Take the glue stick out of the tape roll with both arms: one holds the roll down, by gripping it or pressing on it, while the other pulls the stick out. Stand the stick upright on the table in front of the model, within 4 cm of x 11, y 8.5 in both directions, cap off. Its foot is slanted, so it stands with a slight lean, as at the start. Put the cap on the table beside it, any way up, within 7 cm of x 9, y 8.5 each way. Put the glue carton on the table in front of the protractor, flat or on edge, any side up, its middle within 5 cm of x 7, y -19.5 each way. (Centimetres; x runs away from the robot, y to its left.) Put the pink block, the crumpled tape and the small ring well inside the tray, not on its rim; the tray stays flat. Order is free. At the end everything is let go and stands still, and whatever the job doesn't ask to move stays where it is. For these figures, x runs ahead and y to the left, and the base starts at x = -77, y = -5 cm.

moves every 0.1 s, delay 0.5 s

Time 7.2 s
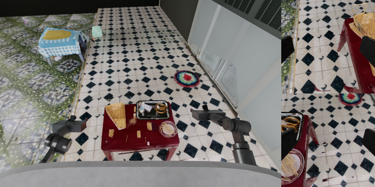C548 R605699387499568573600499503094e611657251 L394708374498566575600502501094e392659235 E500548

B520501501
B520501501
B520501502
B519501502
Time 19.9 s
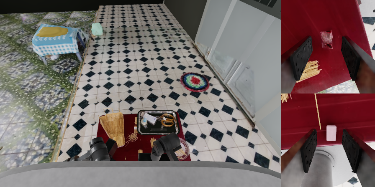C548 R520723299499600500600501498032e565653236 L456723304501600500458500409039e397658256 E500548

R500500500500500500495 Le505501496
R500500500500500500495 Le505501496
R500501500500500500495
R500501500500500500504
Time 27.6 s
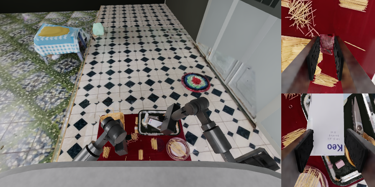C548 R534699353468592524533487594042e604650276 L483706330516598512528507404018e428653260 E500548

R510529443497484500490e519504467 L537517536503478493500e501478543
R506533466498491500490e509504474 L520530521502489496500e496485531
R502534488 L505539509
R500525497 L499533501
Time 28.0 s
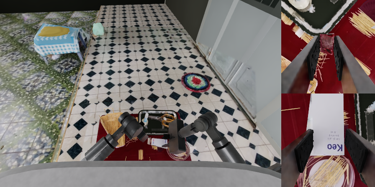C548 R538706327463592511506490599042e616654262 L504706349521594526570503429018e438647269 E500548

R500516499 L500519500
R500507500 L500508500e498497506
R500502500 L500502500e498498506
hold
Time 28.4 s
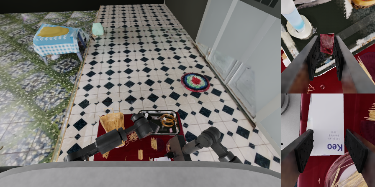C548 R541719308462592501487494599042e623656251 L517714362522591535586499448018e439640283 E500548

hold
hold
R500500500500500500514 L500501500500500500514
R500500500500500500514 L500500500500500500510
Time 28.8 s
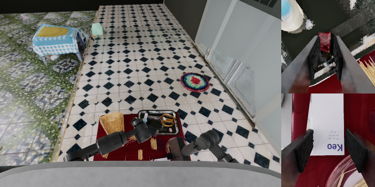C548 R542725308462593501488494599042e623656249 L517723360522591534586499448018e439639283 E500548

R500493500500500500506 L500493500
R500485500 L500486500
R489479510499505497500 L490473503501505498500
R478476520498509495500 L480462505502510496500e459511507
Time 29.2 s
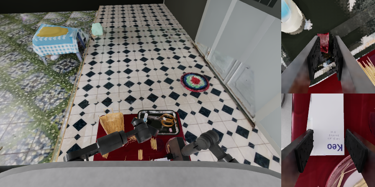C548 R542725308462593501488494599046e623656249 L517723361522591534586499448022e439639284 E500548

R462483533497514491487 L466460507504515493500
R454493541496518488487 L456460509505520491500
R448494544497519488487 L451461510505521490504
R450495543497519488491 L452459511505521490500
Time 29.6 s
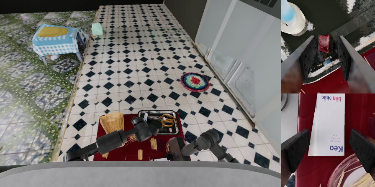C548 R541721308464593501488495599055e621656251 L517718361523591534585498447028e436640284 E500548

R450495543497519487488 L455463510504519491500e436487512
R450495542496520486490 L460466509504517491500e446484511
R462507531498513491494 L473476506502511494500
R474519520500506496500 L482485505501506497500
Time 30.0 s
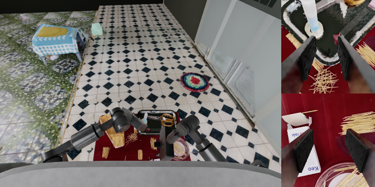C548 R526716323477597503512500599041e598653267 L503700363542585531568494427029e411644288 E500548

R490521509 L492493503501503498500
R496516503 L498499501
R499509500
R500503499
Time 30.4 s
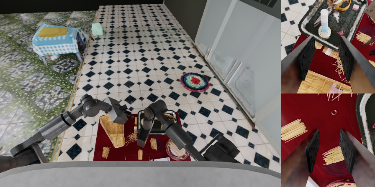C548 R506716339497600501539500592026e568639285 L486685367560577523545491411031e386639293 E500548

hold
Re503499504
Re503499504
hold
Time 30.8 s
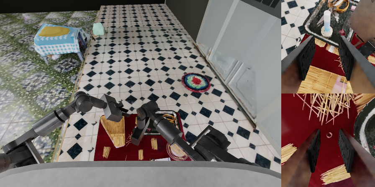C548 R503724342500600500544500590024e559632289 L483682368563575521541491409031e380636294 E500548

hold
hold
hold
hold
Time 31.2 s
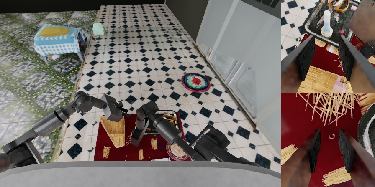C548 R502724342500600500543500590024e559632289 L483682368563575521541491409031e380636294 E500548

hold
hold
R503502501500500500495
R506505502500500500495
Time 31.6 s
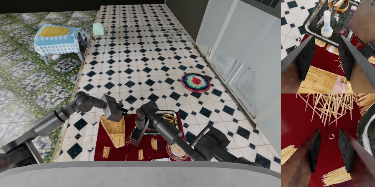C548 R502724342500600501543500590024e559632290 L483682368563575521541491409031e380636294 E500548

R505506501
R501505500
R500503500
hold
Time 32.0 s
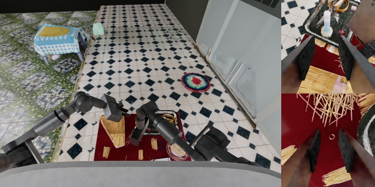C548 R502724342500600500543500590022e559632290 L483682368563575521541491409031e380636294 E500548

hold
hold
R499502498
R498505497
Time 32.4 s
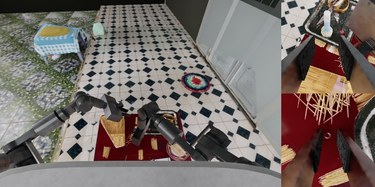C548 R503726343500600501544499590019e560632290 L483682368563575521541491409031e380636294 E500548

R499505498
R500505499
R500503500500500500487
R500501500500500500487
R501501499
hold
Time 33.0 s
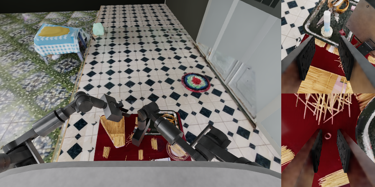C548 R503727343500600501543499590019e560632290 L483682368563575521541491409031e380636294 E500548

hold
hold
hold
R501492500
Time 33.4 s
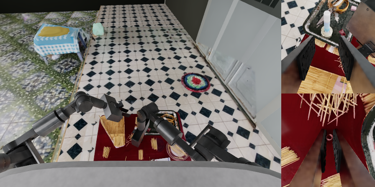C548 R502727342499600500543500590008e559632289 L483682368563575521541491409031e380636294 E500548

R500485500
R509476513501501503500
R518470524502502505500
R532481539505503508500
R539492549506504511500
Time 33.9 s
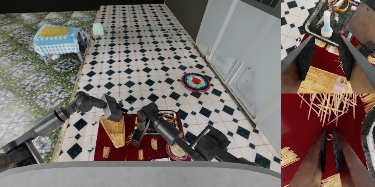C548 R502727342499600501543500590008e560633289 L483682368563575521541491409031e380636294 E500548

R544497552506505511500
R542498552506505512500
R531510538505503508500
R521523524502502504500
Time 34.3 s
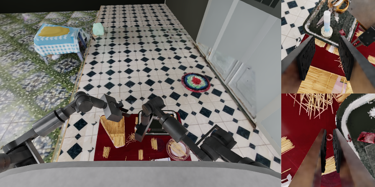C548 R508717349494600504544499590008e568635291 L483682368563575521541491409031e380636294 E500548

R508521510
R502517502
R500508500
R500502500
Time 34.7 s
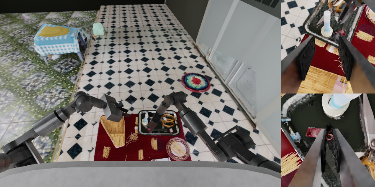C548 R524716370478597513550499587008e584637295 L483682368563575521541491409031e380636294 E500548

hold
hold
hold
R500500500500500500507 L506507501
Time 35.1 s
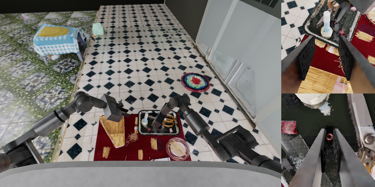C548 R528724374476596514551500586008e586637296 L483682368563575521541491409031e380636294 E500548

R500500500500500500507 L511513503
R499492500 L524527508
R499485499 L534540512
R494486497506505506508 L539544511
R489490495512510511508 L540544512
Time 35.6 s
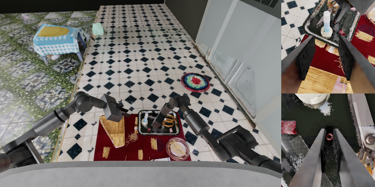C548 R528724374476596514551500586010e586637296 L483683368563575521541491409031e381636295 E500548

R489497491516514515514 L529531508
R489499492518516518511 L519516505
R490502490518517519514 L509507503
R488501490518517519511 L503502501
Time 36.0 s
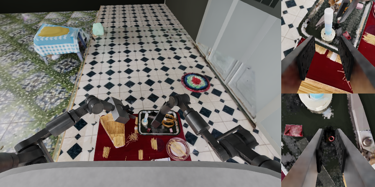C548 R526719374474595517551499586017e587639293 L493696372563575521541492409031e391638296 E500548

R487500490517515517513
R488500491516514516510
R491500493511510512506
R495501494506506507500
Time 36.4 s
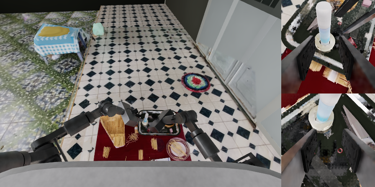C548 R521717372459579545569494572037e594652270 L504708375563575521541491409031e404637297 E500548

R497499498503503503500
hold
hold
hold
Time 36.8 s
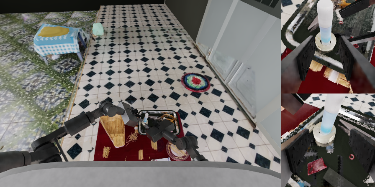C548 R517716370456555571584498554055e593658248 L504709375563575521541491409031e405637298 E500548

hold
R496506507 L507504504
R492512514 L514509508501501501500
R490511518 L517511508
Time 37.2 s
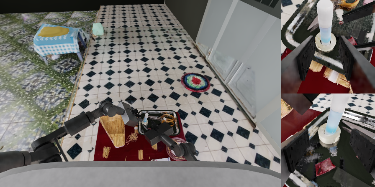C548 R515716369456549575586499551057e592659245 L504709375563575521541491409031e405637298 E500548

R489510517 L516512507
R491508515 L513511505
R493507514 L511510504
R496503508 L506506502500499500488
R498499503 L502500501500499500488e497496505
R499500500500500500488 L500500500500500500491e494497505
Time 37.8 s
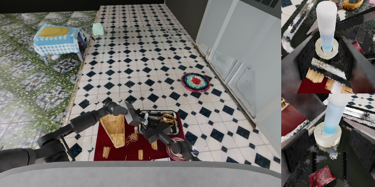C548 R513721374457550575586499550057e591658252 L509713378562576521540493409031e412634300 E500548

R500500500500500500488 L500500500500501500494
R500500500500500500489
R500500500500500500493
hold
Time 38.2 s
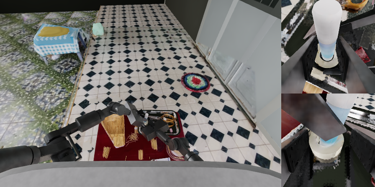C548 R510723379457550575586499550057e589656259 L513716379562575521540492409023e417632302 E500548

L500500500500500500506
hold
R500500500500500500506
L501493501
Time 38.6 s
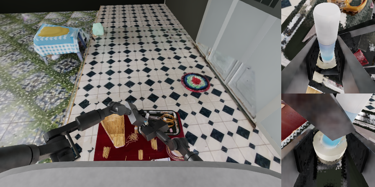C548 R510723379457550575586499550043e589656259 L513715379563575521540492409020e417631303 E500548

L502484502
L503475503
L503468504
R500501500500500500515 L495463489
R500500500500500500515 L488461473
R504496493500500500505 L481475456
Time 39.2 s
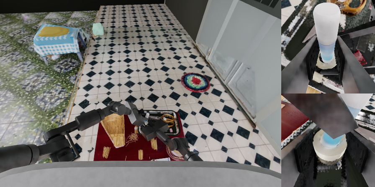C548 R510723379456550575586499550043e589656259 L514713379563575521540492409020e416631304 E500548

R507492487 L471493441e463539451
R514482473 L469498437e468539443
R522472462 L467499437
R519467455499499500500 L462501439500504500500
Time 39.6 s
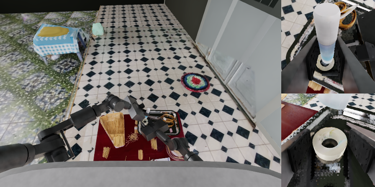C548 R510723379456550575586499550055e589656258 L513697377563575522540492409020e409632302 E500548

R513463452 L458503442500508500500
R495470453496485497494 L452505447499512501500e448501468
R478480455493472494494 L448506450500515501500e445493474
R471482459494468494492 L452511456500515500500
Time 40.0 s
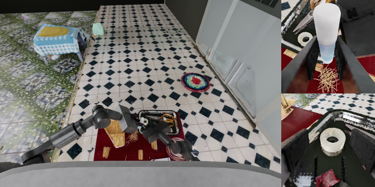C548 R513715370456549575586500551058e591658247 L502693353563575522540493409020e393645285 E500548

R464481459494468494493 L456518460499514500500
R461482458493468494492 L472531476499507500500
R461480459493468495494 L488542491
R462482461493468495492 L497535497e508509486
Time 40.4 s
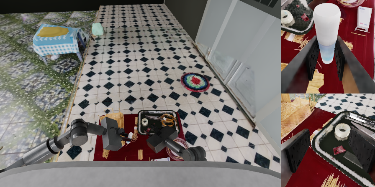C548 R514702350446554565577500563053e599659233 L484693329565575512526493404020e373648271 E500548

R463485463494468494493 L500524498e509508490
R463499474496480496500 L501511499
R463511484498491499500 L500503500
R473516491499497500500
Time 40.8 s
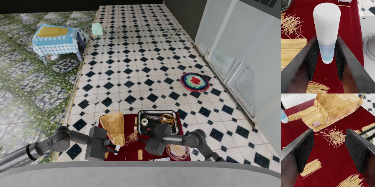C548 R500695333429564529539503592042e609657254 L469704317566575503511494401020e356643264 E500548

R481514497
R491508499
R498502499
hold
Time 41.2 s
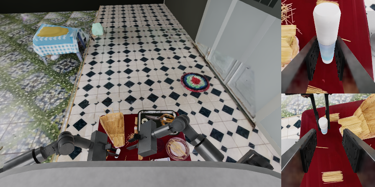C548 R484692319428569497505509600035e600652272 L468712316566575502511493401020e358646261 E500548

hold
hold
R495508499
R491516498
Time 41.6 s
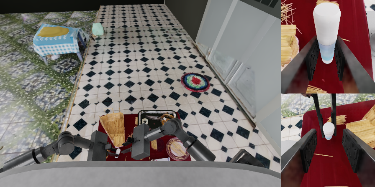C548 R477696317428569496503509600035e594652272 L468712316566575502511493401020e358646261 E500548

R490520498
R487518498500499500500
R487514498
R488510499
R493505499500500500487
R499502499500500500487
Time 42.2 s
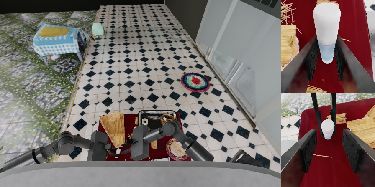C548 R475701317428570496503509600035e592653271 L468712316566575502511493401020e358646261 E500548

R500500500500500500489
R500500501500500500492
hold
hold
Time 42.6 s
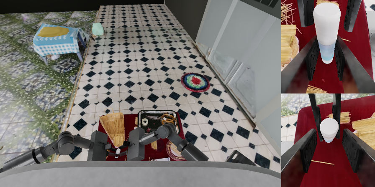C548 R471707316429570495502509600031e588652271 L468712316566575502511493401020e358646261 E500548

hold
R500500500500500500507
R502493500
R503486501
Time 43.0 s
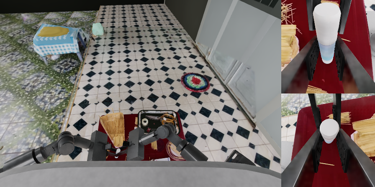C548 R470707316429570495502509600019e588652271 L468712316566575502511493401020e358646261 E500548

R505479502
R506474502
R502483483500500498500
R497492464500500497500
R495518461500499496500
R495540466500499496500
R497552480 L501504500500500497500
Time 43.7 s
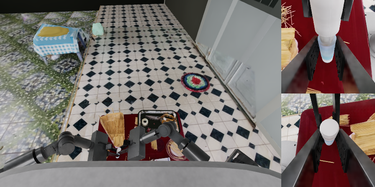C548 R472701316429570495502509600019e589652271 L469712316566575502511493401020e359646261 E500548

R499556494 L502509500501501493500
R500544500 L501510500500500495500
R501530500 L500509500
R499517499 L501504500
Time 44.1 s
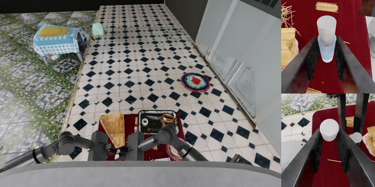C548 R470701304431573495502509600019e589654266 L469712316566575502511493401020e359646261 E500548

R500512499
R500506500
hold
hold
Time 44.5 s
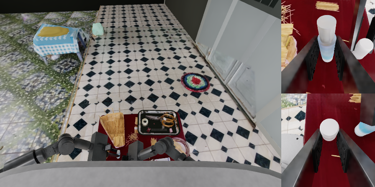C548 R471722302433574495502509600019e588656261 L469715316571571502510493401019e357645260 E500548

hold
hold
L501500500500500503500
L502501501499500506500
